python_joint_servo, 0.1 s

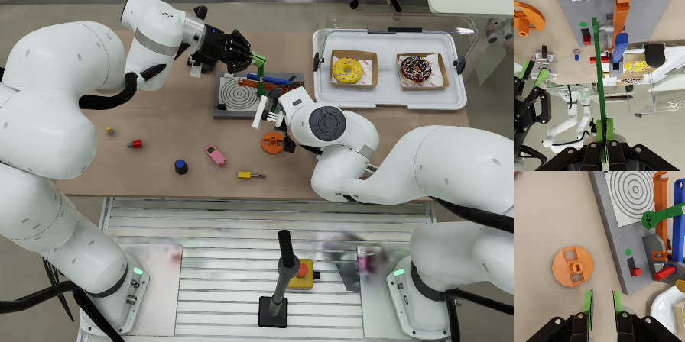R joints 2 -18 47 -154 -16 168 -9, 362 -50 90, 49 15 -86, 86 -27 44, 27. L joints -33 0 14 -124 -76 122 -60, 498 35 200, 0 -87 -50, 100 0 -1, 6. Camera -208 25 1051, 42 1 -91, 2 -100 0
right.servo_j([0.029, -0.313, 0.822, -2.681, -0.276, 2.930, -0.156])
right.gripper.move(0.027)
left.servo_j([-0.583, -0.004, 0.247, -2.172, -1.327, 2.124, -1.040])
left.gripper.move(0.006)

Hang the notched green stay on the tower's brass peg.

left.servo_j([-0.588, -0.021, 0.241, -2.193, -1.331, 2.140, -1.035])
left.gripper.move(0.000)
